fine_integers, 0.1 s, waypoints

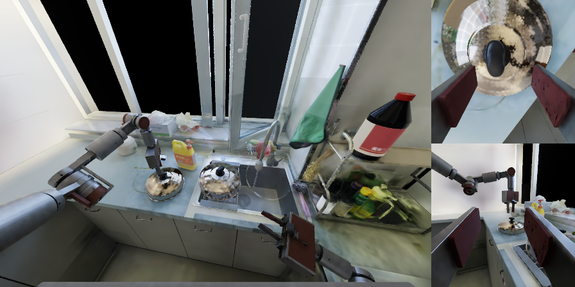R 301 -154 465, 46 86 22, 88 -47 -1, 42. L 640 349 389, -1 0 -100, -97 -25 1, 52. Base. Camera 55 0 972, 82 2 -58, 1 -100 -3
30142,-15364,46537,-13520,-8040,-16914,4194,63979,34871,38883,24773,-19244,-46,5217,0,0,0

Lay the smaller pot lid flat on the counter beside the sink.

30132,-15328,46499,-13366,-8054,-16962,4212,63011,35032,40273,24781,-19271,-27,5254,33,-4,-2
